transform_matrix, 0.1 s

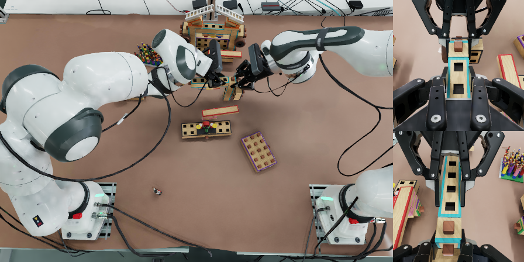R 483 -88 146, -6 74 -67, 100 8 1, 32. L 479 -38 175, 5 -64 -77, -100 -8 1, 32. Camera -49 58 1044, 33 1 -95, 1 -100 -1
right matrix: -0.061 0.997 -0.055 0.483 0.669 0.082 0.738 -0.088 0.740 0.008 -0.672 0.146; gripper: 0.032
left matrix: 0.066 -0.997 0.049 0.479 -0.763 -0.082 -0.641 -0.038 0.643 0.005 -0.766 0.175; gripper: 0.032

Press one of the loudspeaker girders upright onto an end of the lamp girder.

right matrix: -0.049 0.997 -0.063 0.486 0.672 0.080 0.736 -0.097 0.739 -0.006 -0.674 0.143; gripper: 0.000
left matrix: 0.060 -0.997 0.050 0.482 -0.766 -0.078 -0.638 -0.032 0.640 0.000 -0.768 0.173; gripper: 0.000
